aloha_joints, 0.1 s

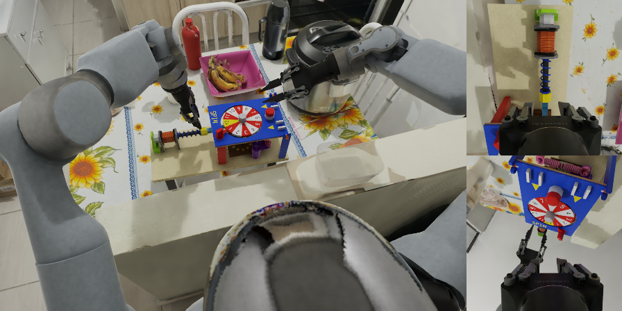R joints -116 -35 67 84 -100 -21 61, 530 -172 410, 14 88 -46, -95 0 -30, 29. L joints 125 87 -55 -60 93 -13 -62, 596 8 275, -1 -24 -97, 100 -6 1, 44. Camera 4 48 1019, 51 -13 -85, -25 -97 0
[2.180, 1.517, -0.963, -1.056, 1.615, -0.233, -1.074, 0.43, -2.030, -0.616, 1.163, 1.462, -1.750, -0.370, 1.065, 0.28]

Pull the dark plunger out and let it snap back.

[2.205, 1.522, -0.965, -1.048, 1.615, -0.234, -1.062, 0.44, -2.031, -0.616, 1.164, 1.462, -1.751, -0.370, 1.065, 0.29]
